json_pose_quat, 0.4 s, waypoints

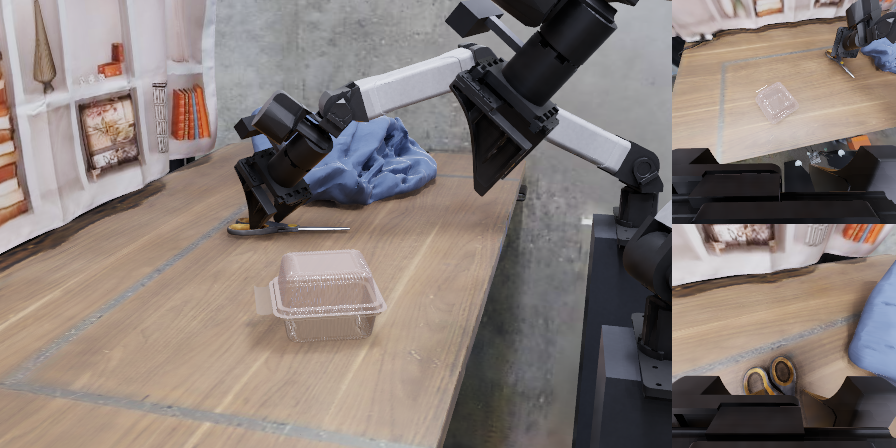R 602 -76 14, 69 -30 -65, -37 -93 4, 57. L 201 292 206, 63 -13 -77, -20 -98 1, 74. Camera 139 1160 419, 26 -92 -30, -96 -27 -1
{"right": {"position": [0.602, -0.076, 0.014], "rotation": [0.095, 0.894, -0.165, 0.405], "gripper": 0.057}, "left": {"position": [0.201, 0.292, 0.206], "rotation": [0.038, 0.936, -0.092, 0.338], "gripper": 0.074}}

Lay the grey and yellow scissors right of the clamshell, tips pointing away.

{"right": {"position": [0.606, -0.074, 0.013], "rotation": [0.084, 0.894, -0.170, 0.406]}}
